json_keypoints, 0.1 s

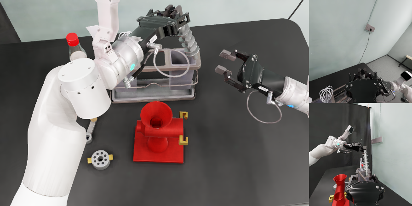R 510 -163 249, 42 87 26, 90 -44 3, 34. L 578 -55 346, 73 -67 -15, -58 -72 38, 13. Camera 100 42 841, 49 -6 -87, -13 -99 0
{"right": {"points": [459.6, -267.7, 218.0, 485.1, -151.3, 248.6, 534.0, -175.1, 250.3]}, "left": {"points": [490.4, 25.3, 363.2, 568.0, -67.1, 351.8, 587.5, -43.2, 339.2]}}

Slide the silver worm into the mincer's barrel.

{"right": {"points": [459.7, -261.2, 217.4, 485.1, -144.9, 248.3, 533.6, -168.5, 249.8]}, "left": {"points": [487.8, 41.5, 362.9, 567.3, -48.7, 355.7, 579.0, -35.4, 346.3]}}
